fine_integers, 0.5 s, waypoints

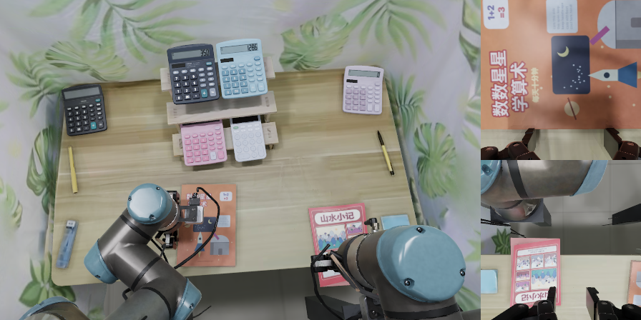R 192 -160 261, 3 0 -100, 2 100 0, 38. L 327 193 7, 0 3 -100, -99 10 0, 79. Camera 192 27 922, 31 -3 -95, -9 -100 0
19217,-15965,26138,259,31124,28,3757,32692,19276,671,-20939,23164,278,7868

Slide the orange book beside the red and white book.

19206,-15956,26159,257,31122,28,3699,32366,15282,679,-20873,23230,280,7909
